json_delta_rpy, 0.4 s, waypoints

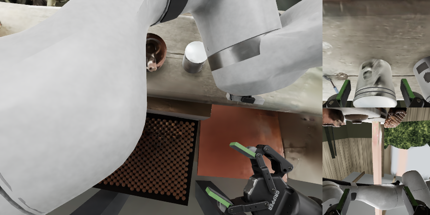R 336 -125 495, 51 86 0, -86 51 0, 91. L 618 -222 352, 33 -3 -94, 8 100 0, 91. Camera 384 -21 800, 19 3 -98, 4 -100 -2

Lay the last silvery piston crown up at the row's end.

{"right": {"position": {"x": 0.0, "y": 0.0, "z": 0.1}}, "left": {"position": {"x": 0.1, "y": 0.3, "z": 8.3}, "rotation": {"roll": 0.2, "pitch": -0.3, "yaw": 0.0}}}
